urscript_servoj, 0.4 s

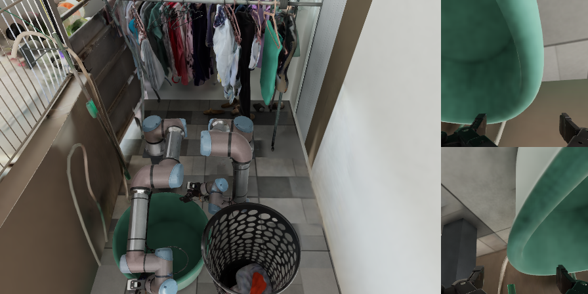R joints 86 -149 -112 -204 -37 -61, -269 88 268, 21 79 -58, -92 35 15, 88. L joints -87 -8 28 -77 -132 124, -762 279 265, 38 70 -61, -92 36 -16, 88. Camera -1287 -153 1696, 71 1 -71, 1 -100 0
servoj([1.5061, -2.5947, -1.9501, -3.5601, -0.6502, -1.0590]) # right
rq_move(0) # right
servoj([-1.5159, -0.1317, 0.4926, -1.3374, -2.3111, 2.1697]) # left
rq_move(0) # left

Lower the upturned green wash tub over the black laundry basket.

servoj([1.5021, -2.6482, -1.9275, -3.5159, -0.6473, -1.0755]) # right
rq_move(90) # right
servoj([-1.5118, -0.0861, 0.4567, -1.3527, -2.3148, 2.1617]) # left
rq_move(88) # left
